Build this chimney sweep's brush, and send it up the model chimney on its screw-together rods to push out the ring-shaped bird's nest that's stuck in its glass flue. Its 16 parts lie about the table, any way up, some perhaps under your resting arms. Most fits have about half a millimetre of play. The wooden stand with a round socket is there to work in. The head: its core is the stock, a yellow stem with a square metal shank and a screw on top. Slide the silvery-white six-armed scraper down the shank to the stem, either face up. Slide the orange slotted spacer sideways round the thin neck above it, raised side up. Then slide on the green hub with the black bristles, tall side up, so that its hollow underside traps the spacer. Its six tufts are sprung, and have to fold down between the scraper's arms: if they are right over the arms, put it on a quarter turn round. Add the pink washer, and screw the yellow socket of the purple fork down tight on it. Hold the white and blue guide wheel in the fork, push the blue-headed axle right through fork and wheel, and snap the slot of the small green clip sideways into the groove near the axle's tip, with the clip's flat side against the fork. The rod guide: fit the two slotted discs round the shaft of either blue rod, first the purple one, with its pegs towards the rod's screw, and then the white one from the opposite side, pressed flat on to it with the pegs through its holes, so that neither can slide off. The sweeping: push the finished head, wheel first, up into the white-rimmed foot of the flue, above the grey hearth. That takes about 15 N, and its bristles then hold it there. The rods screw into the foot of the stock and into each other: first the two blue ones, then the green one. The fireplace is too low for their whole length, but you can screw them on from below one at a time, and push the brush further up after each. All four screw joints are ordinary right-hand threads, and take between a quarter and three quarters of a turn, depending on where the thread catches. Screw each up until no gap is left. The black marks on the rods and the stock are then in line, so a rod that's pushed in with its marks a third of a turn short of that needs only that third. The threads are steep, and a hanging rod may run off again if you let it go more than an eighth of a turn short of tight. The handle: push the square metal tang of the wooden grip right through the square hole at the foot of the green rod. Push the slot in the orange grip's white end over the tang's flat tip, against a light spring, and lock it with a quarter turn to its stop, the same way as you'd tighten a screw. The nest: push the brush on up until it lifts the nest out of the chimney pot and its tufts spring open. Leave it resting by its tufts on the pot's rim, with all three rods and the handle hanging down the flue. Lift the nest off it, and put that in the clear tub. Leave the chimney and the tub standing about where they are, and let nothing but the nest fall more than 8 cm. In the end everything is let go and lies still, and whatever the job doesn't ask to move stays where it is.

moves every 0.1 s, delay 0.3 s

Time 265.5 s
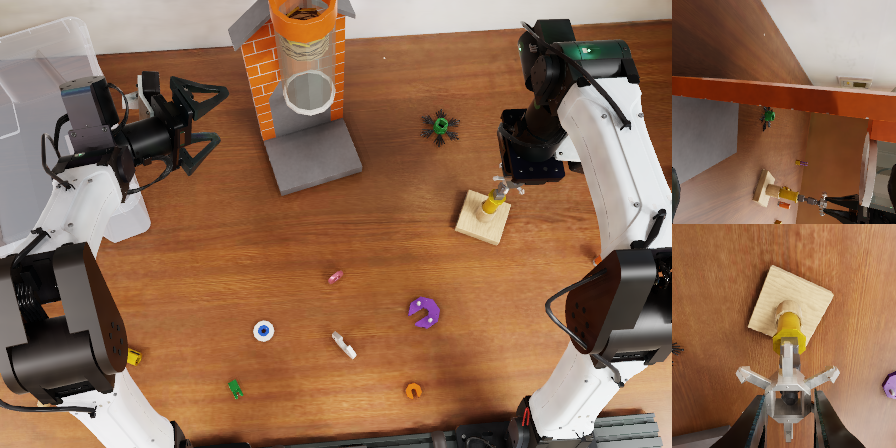C569 R564683339500600502505502400022 L457682364576533556527406519099

R500497500
R500497500
R500497500
R500497500
R500497500
R500497500
R500497500
R500497500
R500497500
R500496499
R500495499
R500496499
R500496499
R500495499
R500496499
R500496499
R500496499
R500496499
R500496499
R500496500
R500496500
R500496500
R500496500
R500496500
R500495499
R501495499
R501495500
R501495501
R500495501
R501495501
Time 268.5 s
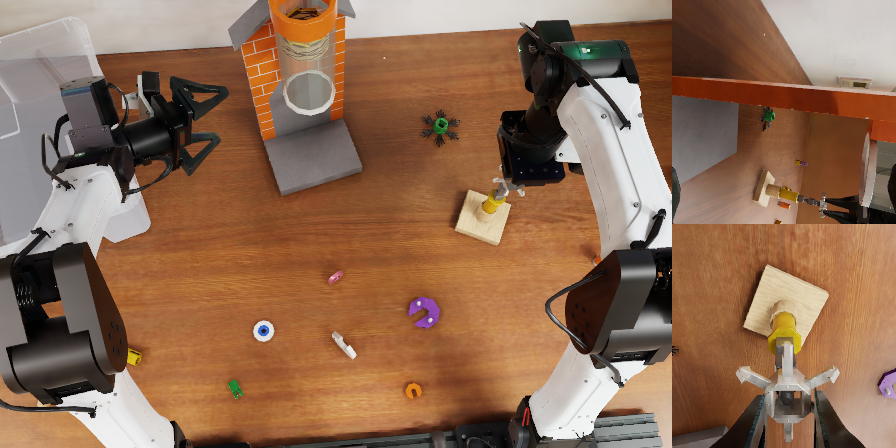C569 R564683338500600500505500400022 L457682364576533556527406519099

R501495501
R501495501
R501495501
R500495501
R500495501
R500496501
R501496501
R501496501
R500495501
R500497502
R500498503
R500498503
R500498502
R500498503
R500498502
R500498502
R500498503
R500498502
R501498503
R500498502
R500498503
R500498503
R500498502
R500498503
R500498503
R500499503
R500499503
R500499503
R500499503
R501499503
R501499503
R500499503
R500499503
R500499503
R500499503
R500499503
R500499503
R500499502
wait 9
R500500502
R500500501
hold
hold
hold
hold
R500500501
hold
hold
hold
hold
R499500501
R499500502
R500500502
R500500502
R500500502
R499500502
R500500502
R500500502
R500500502
R499500502
R499500502
R500500502
R500500502
R500500502
R500500502
R499500502
R499500503501500501500
R499500503
R499500502
hold
hold
hold
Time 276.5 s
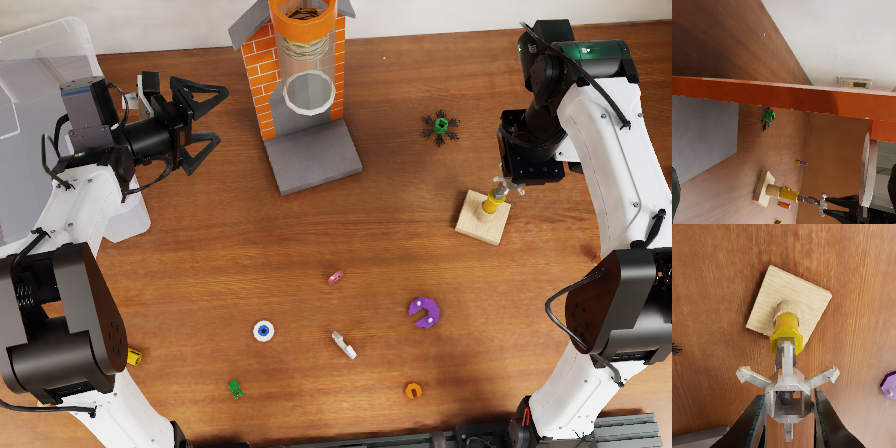C569 R564683339500600501505501400022 L457682364576533556527406519099

hold
hold
R499500501
hold
hold
hold
hold
hold
R499500502
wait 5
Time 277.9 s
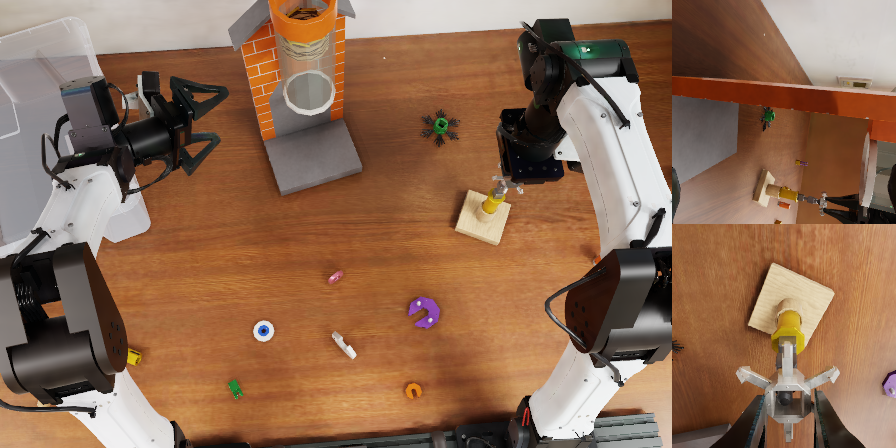C569 R564683339499600502505502400022 L457682364576533556527406519099

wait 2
R500501500
R500503500
R500505500499500499500
R501506500
R501508500498500499500
R501509500
R501509500
R501509500
R501509500
R500509500
R501509500
R501509499497500499500
R501509499497500499500
R500509500
R500509500
R501509500
R501509499
R501509499
R501509499
R501506500498500499500
R501503500499500499500
R501503500
R501503500
R501503500
R501503500
R501503500
R501503500
R501503500
R501503500
R501503500
R501503500
R501503500
R501503500
R501503500
R501503500 L508495490500504498500
R502503500 L516490480500508496500
R502503500 L523485469500511493500
R501503500 L527478461501513491500
R501503500 L531473458503515490500
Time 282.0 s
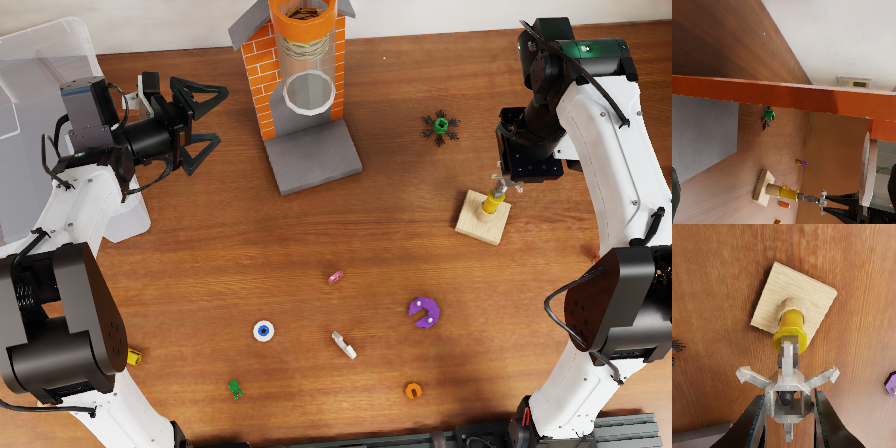C569 R564683340499600502506502400022 L457682364577533555527406520099

R501503500 L524477468503512493500
R501503500 L523479467502512492500
R501503500 L523480463501513491500
R501503500 L526478457501515490500
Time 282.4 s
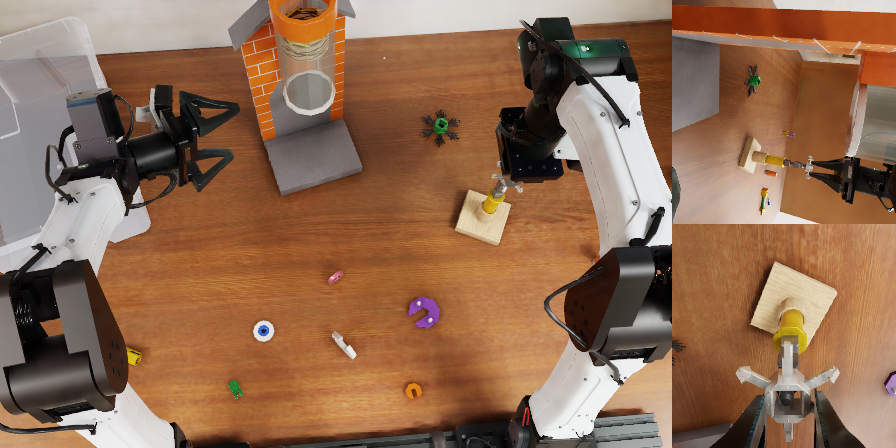C569 R564683340499600502506502400022 L464678354584528546521404519099

R501503500 L521480466502512492500
R502503500 L521480465503512492500
R502503500 L521481461502513490500
R501503500 L524479455501515489500
